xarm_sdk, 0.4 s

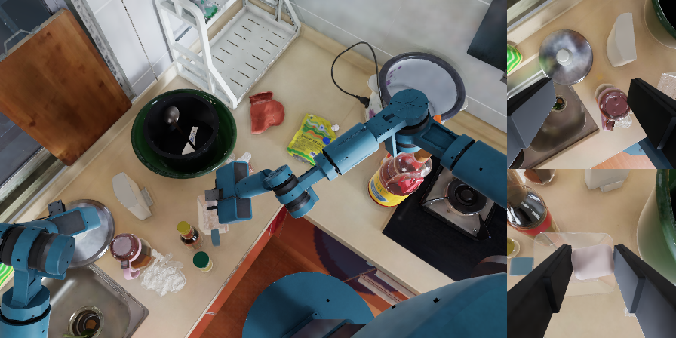R 514 66 133, 38 42 -83, 86 -49 14, 35. L 588 357 283, 33 -7 -94, -22 -98 0, 63. Camera 207 139 1074, 32 -22 -92, -56 -83 0
right.set_servo_cartesian([514.2, 66.3, 133.3, 170.1, -33.1, 65.7])
right.set_gripper_position(408)
left.set_servo_cartesian([588.5, 356.9, 282.7, -179.9, -19.9, -12.7])
left.set_gripper_position(749)

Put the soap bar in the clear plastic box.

right.set_servo_cartesian([505.3, 90.2, 133.4, 168.9, -34.6, 68.5])
right.set_gripper_position(351)
left.set_servo_cartesian([588.5, 357.0, 282.7, -179.9, -19.9, -12.6])
left.set_gripper_position(753)
